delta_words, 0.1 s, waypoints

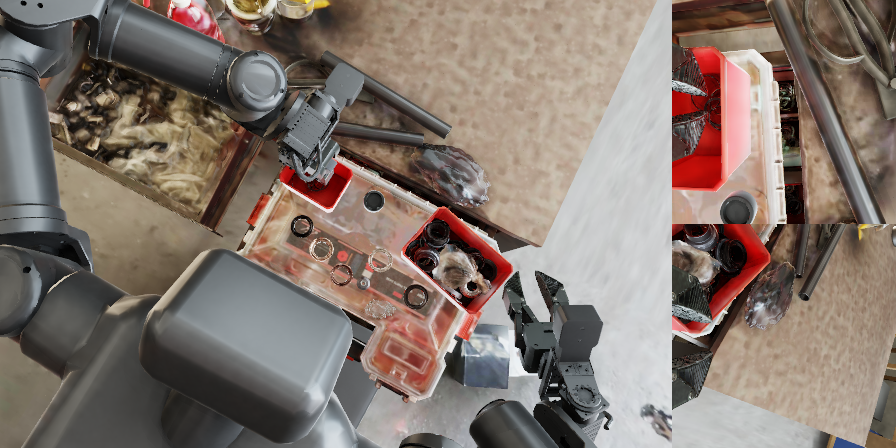R 309 893 38, 3 68 73, 100 -6 2, 27. L -41 986 233, -1 100 -1, 85 1 -53, 15. Camera 1061, 0 99 14, 100 0 0

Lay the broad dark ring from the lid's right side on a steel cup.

R left 18 down 6 near 6 tipnear 3 ccw 6 tipright 1 close 5 L right 2 up 35 tipright 1 open 1
